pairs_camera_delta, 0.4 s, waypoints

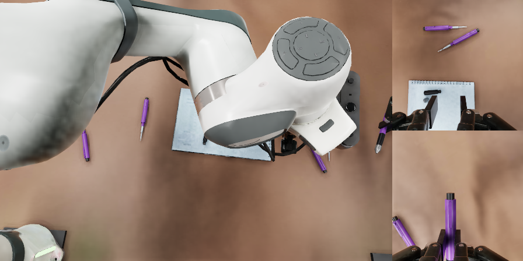R 538 -13 709, -18 40 90, 84 54 -7, 14. L 206 -7 563, 28 21 94, -12 98 -19, 32. Camera 748, 0 -33 -94

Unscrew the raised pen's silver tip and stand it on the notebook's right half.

R: position x=-100 y=+8 z=-15 rotation rx=-12.7 ry=-13.9 rz=+17.7 grip=-14 | L: rotation rx=+0.1 ry=+0.0 rz=-0.1 grip=+1
